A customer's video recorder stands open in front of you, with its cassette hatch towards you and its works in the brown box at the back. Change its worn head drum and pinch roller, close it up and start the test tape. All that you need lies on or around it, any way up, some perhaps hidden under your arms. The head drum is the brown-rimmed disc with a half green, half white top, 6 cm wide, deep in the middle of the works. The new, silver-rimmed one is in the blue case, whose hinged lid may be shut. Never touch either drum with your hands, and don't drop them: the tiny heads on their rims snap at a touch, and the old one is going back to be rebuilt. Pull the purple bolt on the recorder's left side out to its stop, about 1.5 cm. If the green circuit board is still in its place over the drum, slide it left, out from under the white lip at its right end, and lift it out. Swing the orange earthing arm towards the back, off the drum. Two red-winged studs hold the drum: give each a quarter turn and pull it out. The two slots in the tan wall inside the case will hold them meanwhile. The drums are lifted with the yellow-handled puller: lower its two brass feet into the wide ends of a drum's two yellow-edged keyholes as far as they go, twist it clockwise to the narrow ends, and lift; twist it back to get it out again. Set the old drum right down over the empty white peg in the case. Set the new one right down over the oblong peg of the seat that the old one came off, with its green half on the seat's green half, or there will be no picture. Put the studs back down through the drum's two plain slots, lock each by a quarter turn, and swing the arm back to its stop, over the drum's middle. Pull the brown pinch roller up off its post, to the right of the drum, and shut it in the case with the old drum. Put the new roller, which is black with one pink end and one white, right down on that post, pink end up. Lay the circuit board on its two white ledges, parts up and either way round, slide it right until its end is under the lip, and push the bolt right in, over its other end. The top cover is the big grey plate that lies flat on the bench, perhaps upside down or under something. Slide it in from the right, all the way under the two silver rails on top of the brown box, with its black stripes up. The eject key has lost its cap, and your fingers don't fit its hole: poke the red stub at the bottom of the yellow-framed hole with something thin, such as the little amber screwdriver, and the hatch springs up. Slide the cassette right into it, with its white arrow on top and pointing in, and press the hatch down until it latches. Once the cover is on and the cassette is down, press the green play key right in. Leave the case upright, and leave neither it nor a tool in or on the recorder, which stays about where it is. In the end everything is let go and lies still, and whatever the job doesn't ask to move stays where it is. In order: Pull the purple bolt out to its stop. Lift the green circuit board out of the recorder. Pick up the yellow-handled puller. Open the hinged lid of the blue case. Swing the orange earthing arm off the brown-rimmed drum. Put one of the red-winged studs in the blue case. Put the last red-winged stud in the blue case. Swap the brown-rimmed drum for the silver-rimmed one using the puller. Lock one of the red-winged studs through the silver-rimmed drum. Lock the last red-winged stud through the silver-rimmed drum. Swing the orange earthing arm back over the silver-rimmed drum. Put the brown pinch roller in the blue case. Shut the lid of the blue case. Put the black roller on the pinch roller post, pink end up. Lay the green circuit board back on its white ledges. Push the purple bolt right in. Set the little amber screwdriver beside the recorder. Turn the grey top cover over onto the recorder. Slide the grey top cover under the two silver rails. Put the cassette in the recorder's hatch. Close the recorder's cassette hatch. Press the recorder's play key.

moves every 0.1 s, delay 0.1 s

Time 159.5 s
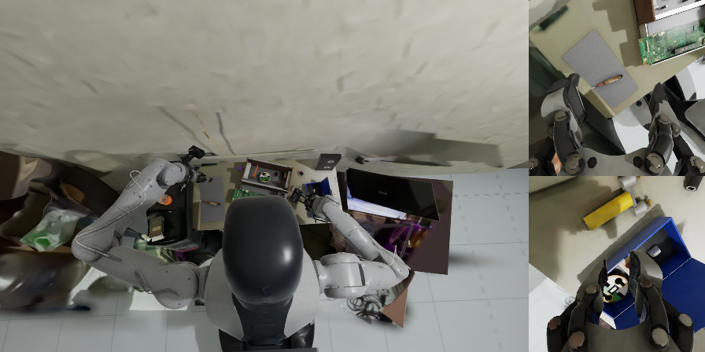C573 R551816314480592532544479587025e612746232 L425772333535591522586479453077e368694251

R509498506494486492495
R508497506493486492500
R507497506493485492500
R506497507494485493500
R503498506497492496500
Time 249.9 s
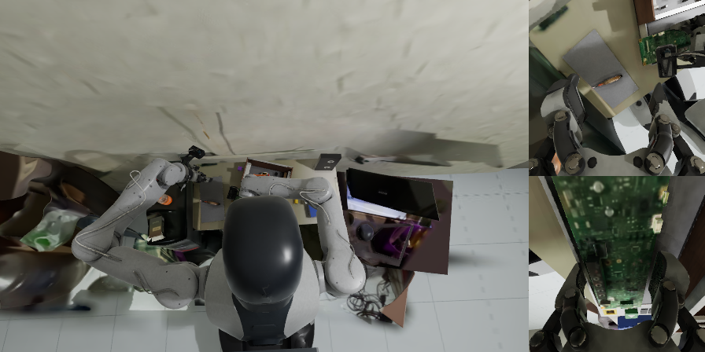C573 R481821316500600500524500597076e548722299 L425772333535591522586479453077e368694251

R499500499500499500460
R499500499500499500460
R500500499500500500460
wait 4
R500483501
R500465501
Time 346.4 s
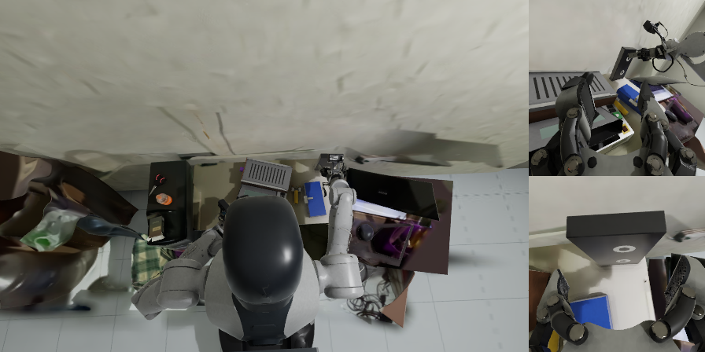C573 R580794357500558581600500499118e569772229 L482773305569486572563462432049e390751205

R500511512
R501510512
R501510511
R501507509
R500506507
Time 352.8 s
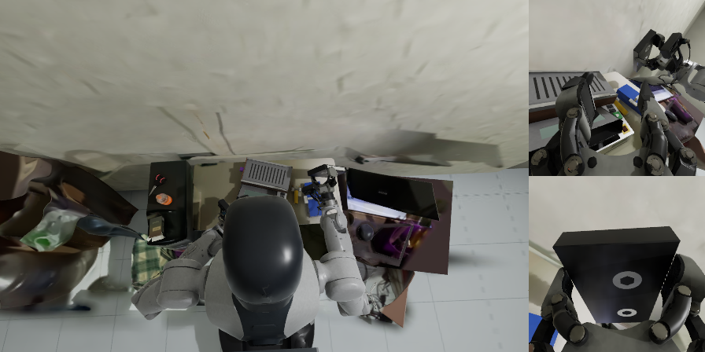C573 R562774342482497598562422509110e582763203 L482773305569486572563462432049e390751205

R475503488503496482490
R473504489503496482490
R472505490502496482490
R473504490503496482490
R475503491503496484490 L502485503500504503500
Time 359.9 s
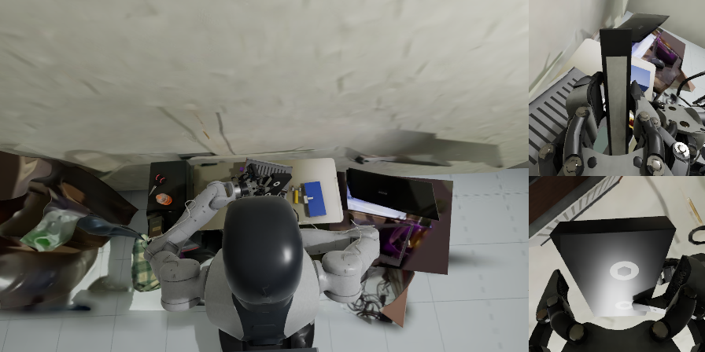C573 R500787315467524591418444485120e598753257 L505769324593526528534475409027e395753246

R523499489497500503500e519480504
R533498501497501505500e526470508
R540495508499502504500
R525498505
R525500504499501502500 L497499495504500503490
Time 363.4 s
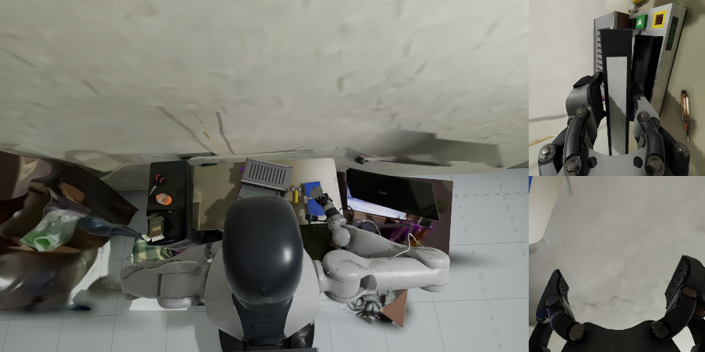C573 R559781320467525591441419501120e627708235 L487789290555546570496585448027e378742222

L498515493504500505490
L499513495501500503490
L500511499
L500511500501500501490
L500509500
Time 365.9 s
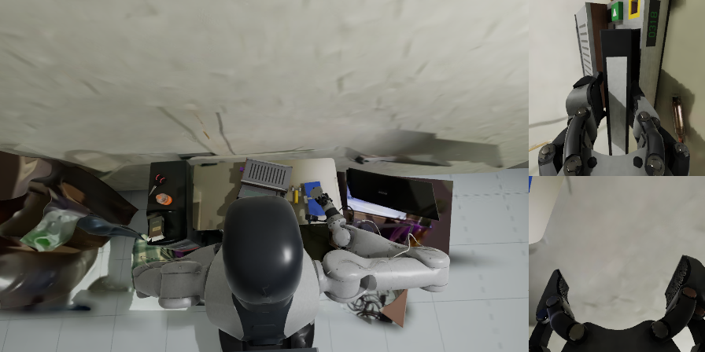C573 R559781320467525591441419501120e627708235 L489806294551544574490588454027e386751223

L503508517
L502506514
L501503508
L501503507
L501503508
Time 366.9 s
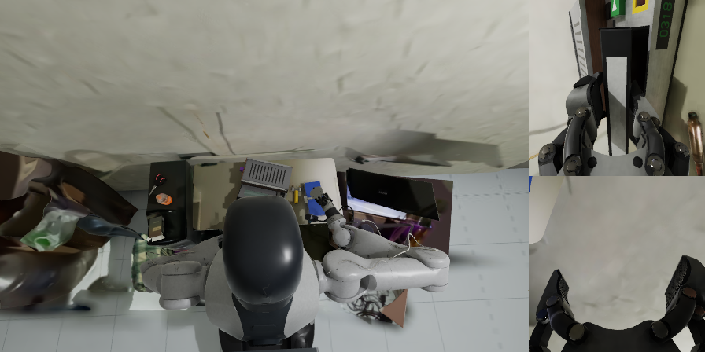C573 R559781320467525591441419501120e627708235 L491811304551544574490588454027e391754227

L500501503
hold
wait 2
L500500501500500500514
L500500501500500500511
L500499501500500500509
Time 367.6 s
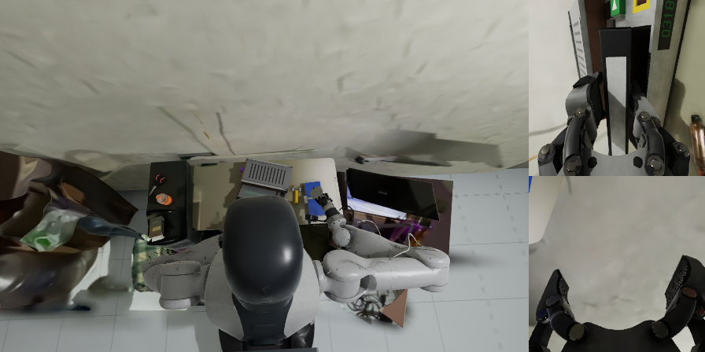C573 R559781320467525591441419501120e627708235 L491811305551544574490588454032e391755228

hold
hold
hold
L497493487
L494486475
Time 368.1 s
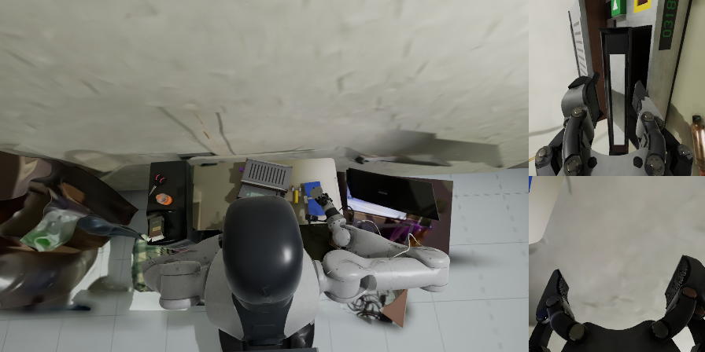C573 R559781320467525591441419501120e627708235 L491811304550544574490588455037e391754227

L497492479
L494497488499500500470
L489497493500500500470
L492500498500500500475
L498504505500500500491
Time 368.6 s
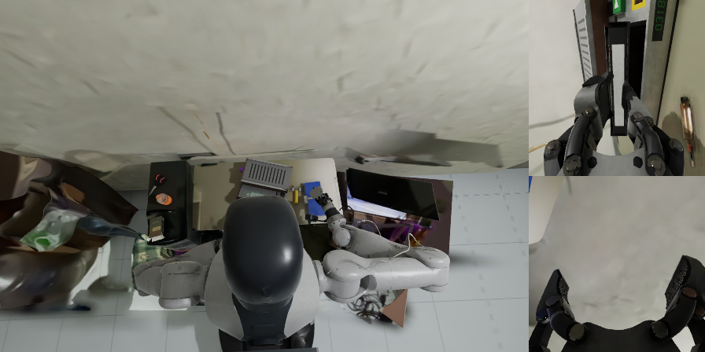C573 R559781320467525591441419501120e627708235 L487807298550544574490588454005e387751224

L502507511
L503507514
L502505511
L501505509
L501505508
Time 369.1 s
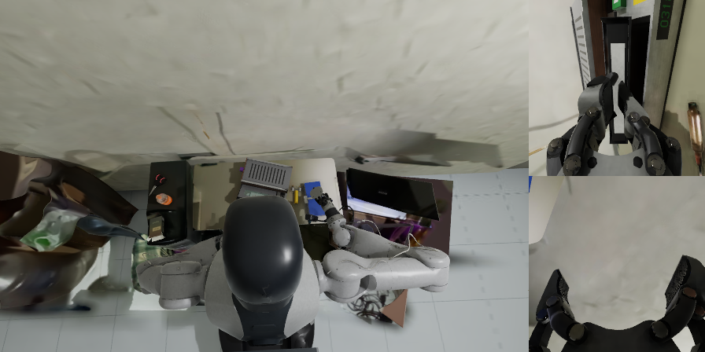C573 R559781320467525591441419501120e627708235 L488810303551544574490588454000e388752226

L501504507
L502504506
L501503505
L501502505
L501503506
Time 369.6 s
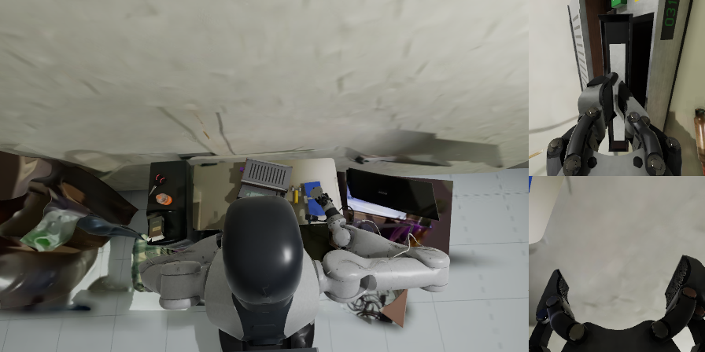C573 R559781320467525591441419501120e627708235 L489812306551544574490588454000e390754227

L501503504
L500502502
L500500503
L500499503
L500499503
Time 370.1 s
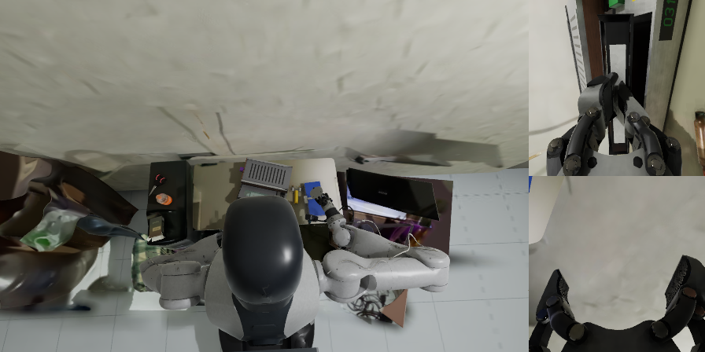C573 R559781320467525591441419501120e627708235 L489813306551545574489588454000e390754228

L500499503
L500499503
L500499503
L500499503
L500499503
L500499503
L500499503
L500499503
L500499503
R515500502500503500500 L498486499498498501500
R530500505500506500500 L496473494495497503500
R523500504500504500500 L498477495497499501500
R522499504500504500500 L499488501494498504500
R530499505500505500500 L496494507488495509500
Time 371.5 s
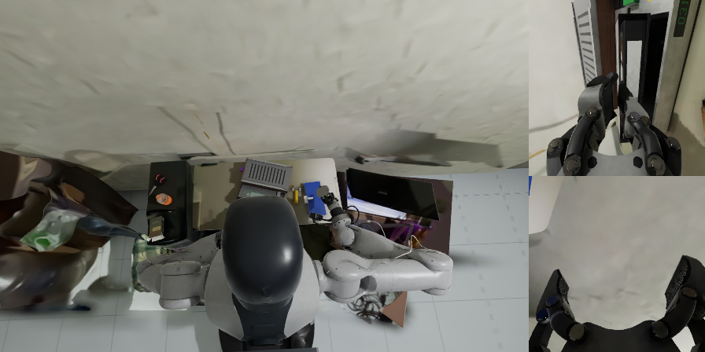C573 R567781321471525592442419504120e627705233 L487806305546552572487584448000e389753228

R523500504500504499500 L501488509493496503500
R524500504500504499500 L501492510493496503500
R530500505500505500500 L496500508488495508500
R523500504500504499500 L501493510494497504500
R508499502 L500495510493496504500
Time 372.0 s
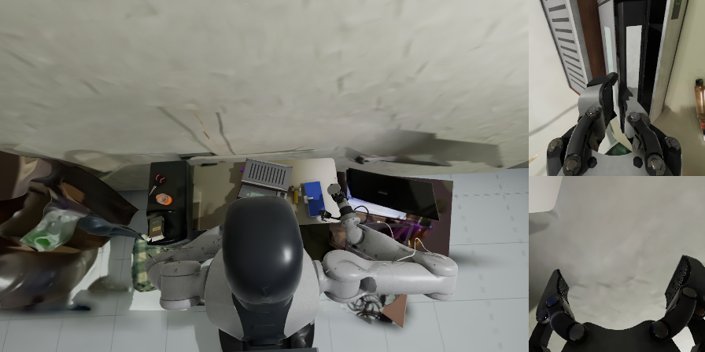C573 R581781323479526594442419509120e627702230 L486805309534569564482571432000e395757232

L496501509488495508500
L498497514487494508500
L498497514487493509500
L498499515488493508500
L497501515488494507500e523499535
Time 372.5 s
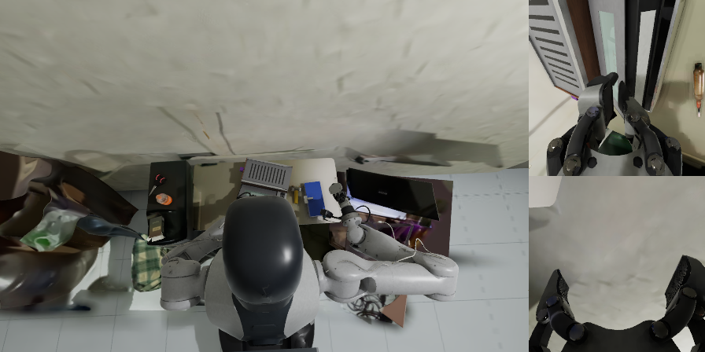C573 R582781324480526594442419509120e627702230 L484805313516586548479551416000e409763238

L498513510493496504500e502492531
L499521507
L498520498
L497516495e489493508
L498516494e488492509
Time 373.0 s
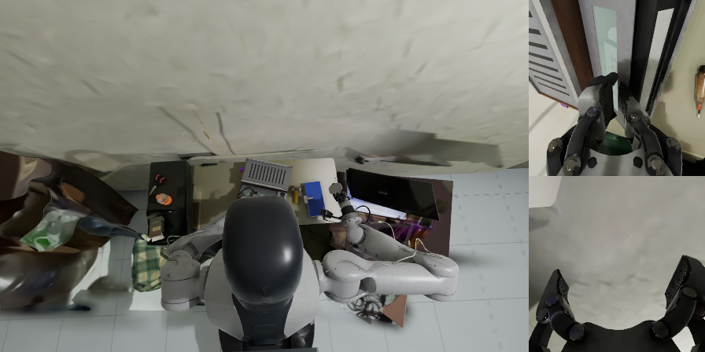C573 R582781324480526594442419509120e627702230 L483812316510590542481543412000e412762246

L497517494
L497514494
L497512495
L497512495e496496504
L497512495e495496505
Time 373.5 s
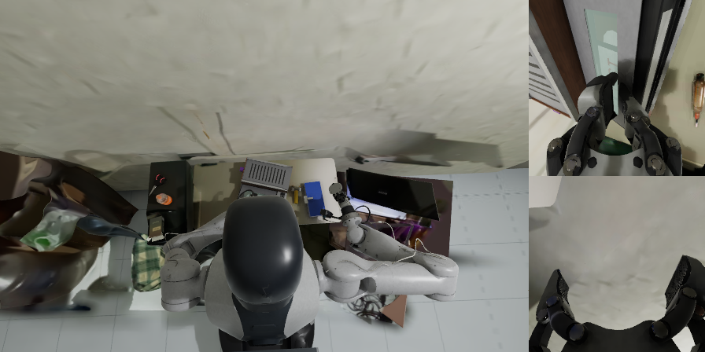C573 R582781324480526594442419509120e627702230 L483817315510590542481543412000e409760248

L498511496
L498510497
L498510497
L498510497
L498508497
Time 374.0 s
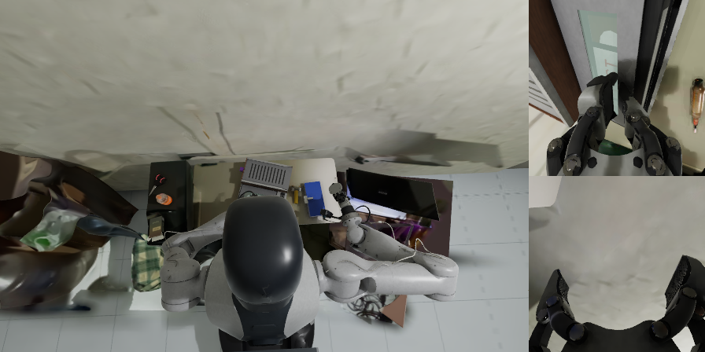C573 R582781324480526594442419509120e627702230 L483820315510590542481543412000e408759249

L498506497
L498504497
L498504497
L498504497
L498504497
L499503497
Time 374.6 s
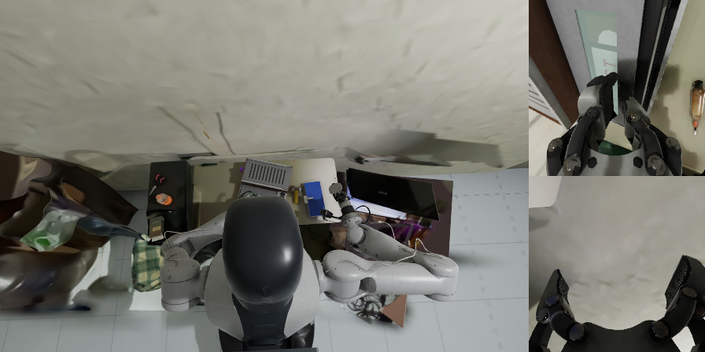C573 R582781324480526594442419509120e627702230 L483821315510590542481543412000e408759249

L499502498
hold
hold
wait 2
L503486500
L506472500
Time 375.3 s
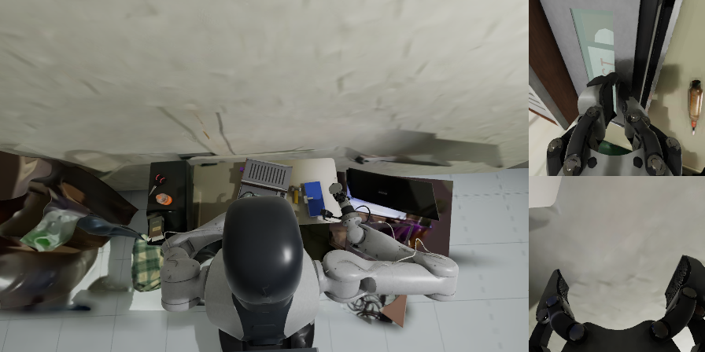C573 R582781324480526594442419509120e627702230 L482821314509591541480542411000e409760249

L523472503
L535481504
L532489502
L531491502e523499516
L532491502e524498517
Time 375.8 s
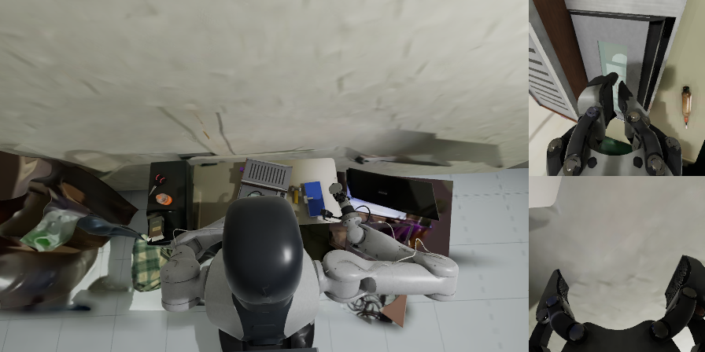C573 R582781324480526594442419509120e627702230 L493814313509591540481541411000e417761252

L531490503
L519494503
L515495503
L515494503
L517493502
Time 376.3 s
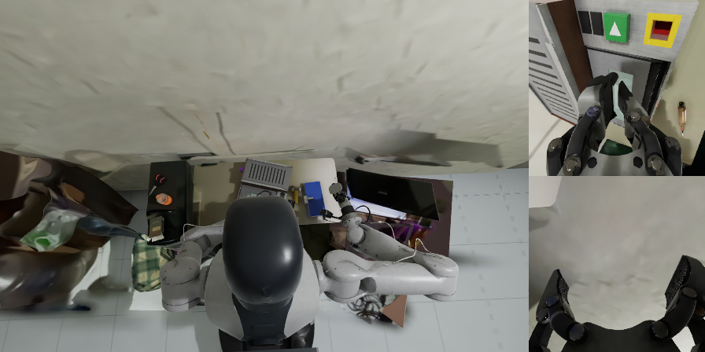C573 R582781324480526594442419509120e627702230 L504812313509591540480541411000e426761256

L513494503
L511494503
L509494503e506496509
L509495503e505495509
L509495503
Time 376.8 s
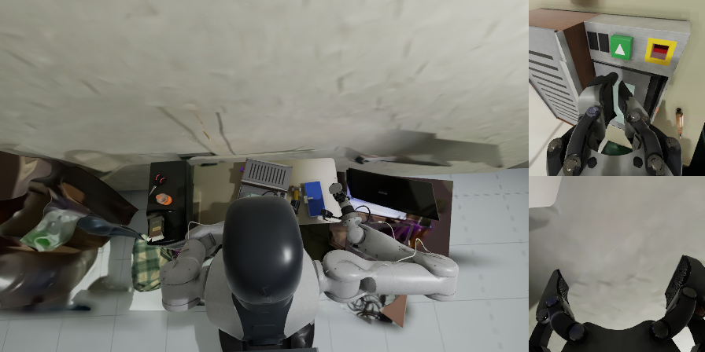C573 R582781324480526594442419509120e627702230 L509811312509591540481541411000e430761258

L510495502
L508495502
L504495503
L502496503
L502496503
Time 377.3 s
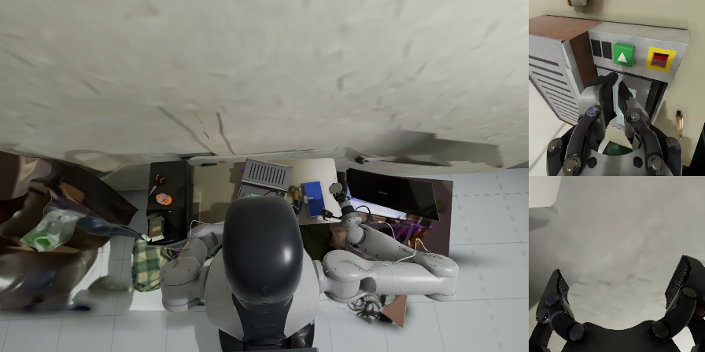C573 R582781324480526594442419509120e627702230 L511811312509591541480542411000e432760259

L502496503
L502496503
L501497502
L501498501
L501498501
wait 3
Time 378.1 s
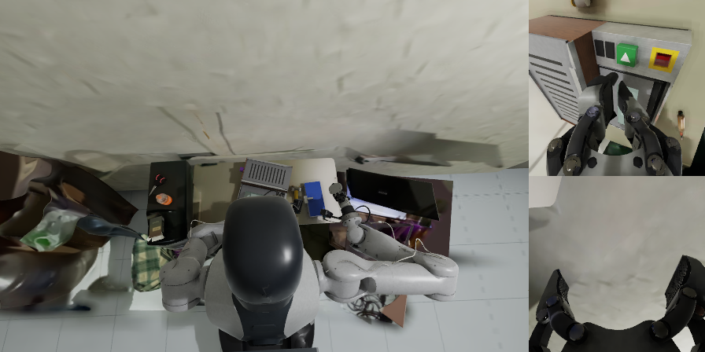C573 R582781324480526594442419509120e627702230 L512810313509591541481542411000e433760260

hold
L507507500
L513513500
L513515498
L508510499
L504510499
L501511500
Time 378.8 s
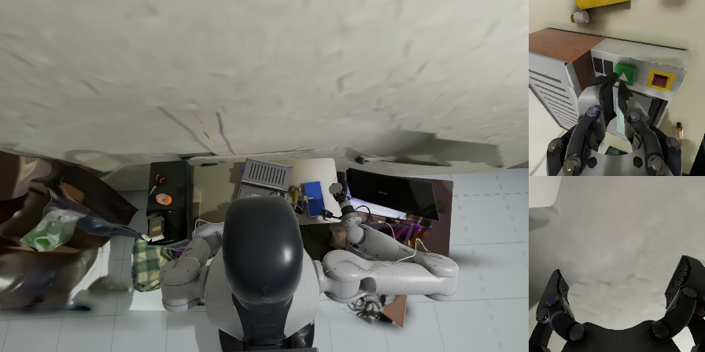C573 R582781324480526594442419509120e627702230 L517815313510591541481542411000e437760260

L500511499
L500509499
L500508498
L500509498
L500509498
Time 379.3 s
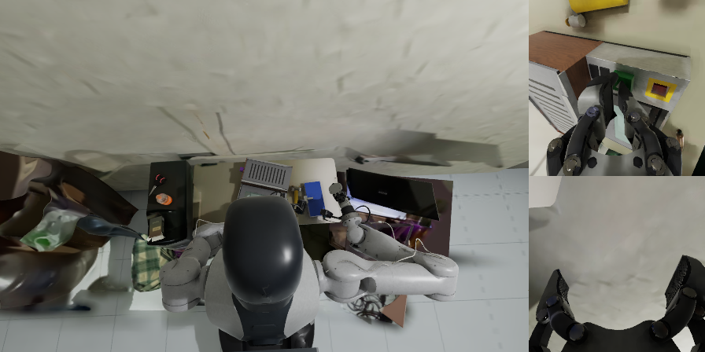C573 R582781324480526594442419509120e627702230 L517818314510590542481543412000e437760260

L499510498
L499507498
L499505497
L499504497
L499504497
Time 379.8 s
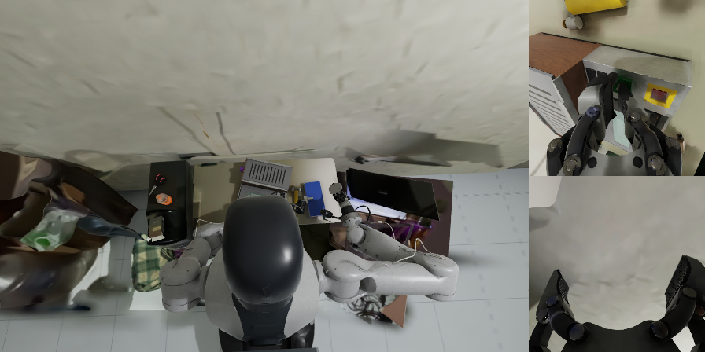C573 R582781324480526594442419509120e627702230 L517820314510590542481543412000e437760260

L499504497
L499504497
L499503498
L499503498
L499503498
L499503498
L499503498
L499503498
L499503498
L499503498
L499503498
L499503498
L499504498
L499504498
L499504498
L499504498
L499504498
L499504498
L499504498
L499504497
L499504497
L499504498
L499504498
L499504497
L499504497
L499504498
L498490497499501501514
L498477497499501501506
L491462498500500499513
L483456496501499499510
L471457495501499499525
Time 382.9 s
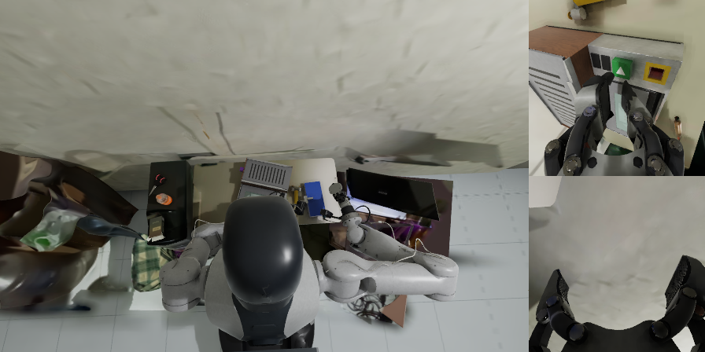C573 R582781324480526594442419509120e627702230 L515811310509592539481540410011e434758262

L459458502504503502519
L459467503504502502524
L466475499502501501515e465466515
L470480498502501500508e470472509
L481485501
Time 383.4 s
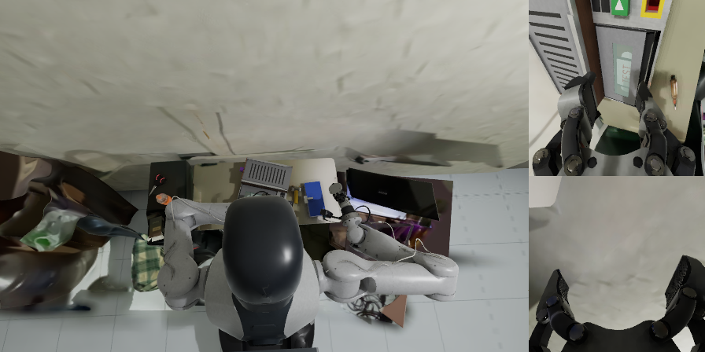C573 R582781324480526594442419509120e627702230 L497796308509591540481541411045e414736281

L484488499501501500514
L485489498500501500514e485478506
L486489500501500500509e486473508
L488489502
L490492500
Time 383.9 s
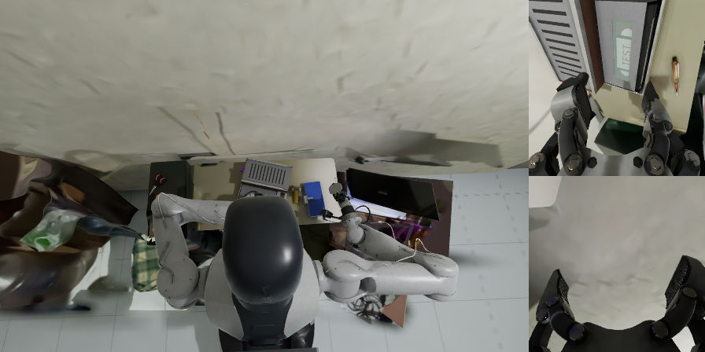C573 R582781324480526594442419509120e627702230 L489791307509591541481542411059e405727283

L492493500e493480506
L494494500e495475508
L493493502
L494494500
L494494500e496480505
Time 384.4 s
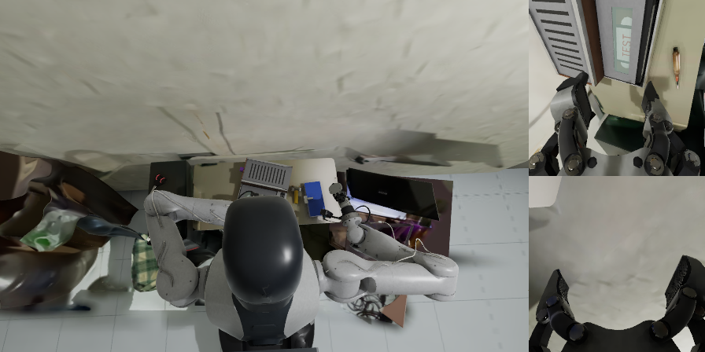C573 R582781324480526594442419509120e627702230 L485789306509591541480542411059e402719285

L496495500e499476507
L497495503
L500497501
L501498500
L501498500
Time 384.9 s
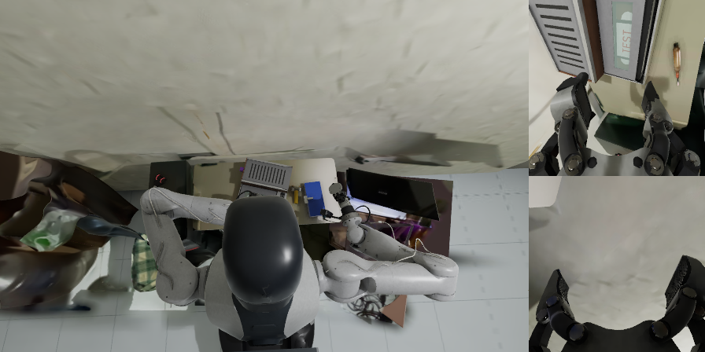C573 R582781324480526594442419509120e627702230 L484788306509591541480542411059e401714286

L501498500
hold
hold
hold
hold
hold
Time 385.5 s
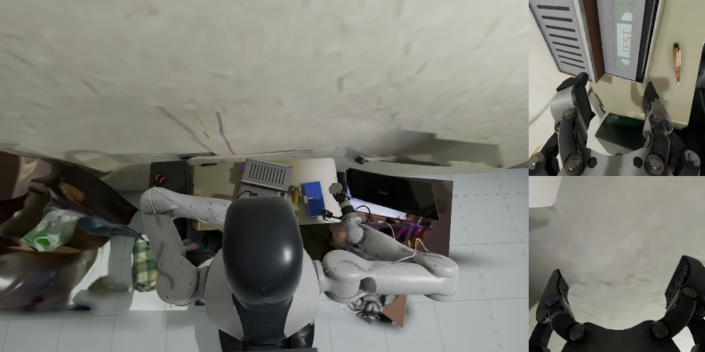C573 R582781324480526594442419509120e627702230 L484787306509591541480542412059e401713286

hold
hold
hold
hold
hold
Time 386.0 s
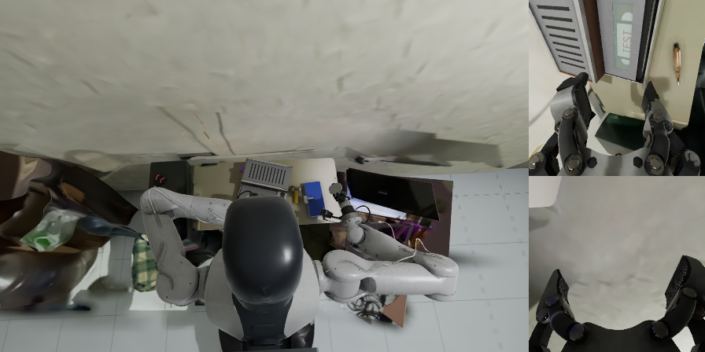C573 R582781324480526594442419509120e627702230 L484787306509591541480542412059e401713286

hold
hold
hold
hold
hold
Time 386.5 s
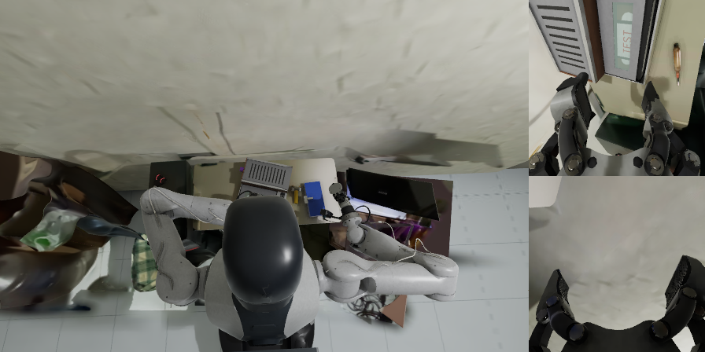C573 R582781324480526594442419509120e627702230 L484787306509591541480542412059e401713286

done
